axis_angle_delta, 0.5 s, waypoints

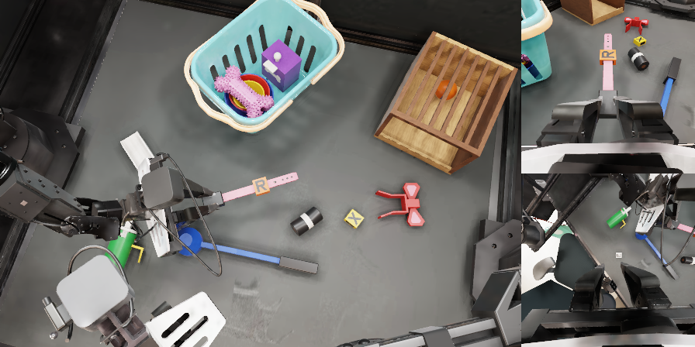R -200 95 220, 5 44 -90, 81 -54 -21, 39. L 1 91 71, 41 -71 -58, -86 -50 1, 23. Camera -115 -29 700, 28 8 -96, 24 -97 -1

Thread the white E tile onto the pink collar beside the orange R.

right position: -0.1 0.5 -14.4; rotation: -0.91 -0.41 -0.08 12.6; gripper: 4.0
left position: 0.1 0.0 0.0; rotation: -0.62 0.34 0.70 0.1; gripper: 0.0
